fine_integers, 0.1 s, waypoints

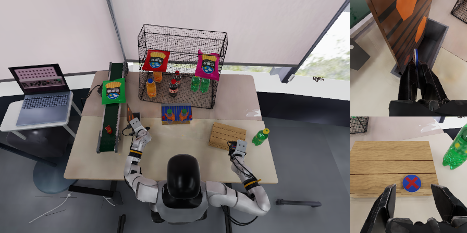R 266 -318 104, 76 -24 -60, -30 -96 0, 49. L 410 254 69, 69 42 -59, 56 -83 6, 3. Camera -146 44 1126, 51 -2 -86, -1 -100 2
26555,-31788,10428,26626,-4000,13303,4912,41013,25367,6931,-25047,-8072,-12897,341

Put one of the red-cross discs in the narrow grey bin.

26547,-31781,10421,26628,-3971,13335,5014,41178,25408,6893,-25101,-8016,-12979,0
